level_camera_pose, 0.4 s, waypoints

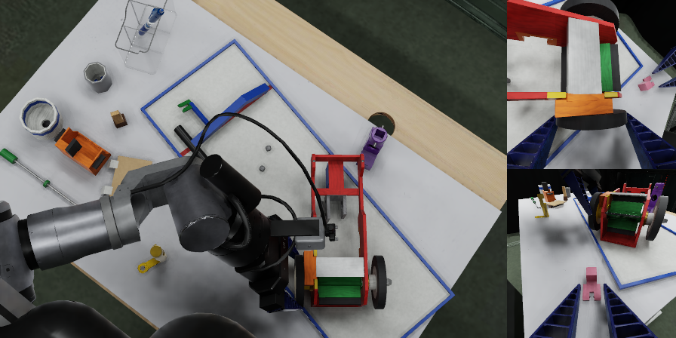R 135 1171 -75, -40 29 87, 91 0 42, 32. L 69 1138 102, 57 77 -30, -2 -35 -94, 84. Camera 1197, 0 97 24, 100 0 0
R534793231460529587591500542032 L517785275557577470498465406084

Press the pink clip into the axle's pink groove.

R533794234460530587591500542032 L517785275557577471499465406043
